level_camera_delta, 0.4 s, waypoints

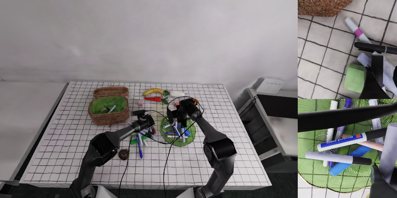R 220 770 453, 6 98 17, -19 -16 97, 15. L -43 831 431, -26 91 31, 94 16 30, 31. Camera 894, 2 78 63, 100 -3 0

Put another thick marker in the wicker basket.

R500500500500500500489 L494511506500500500499
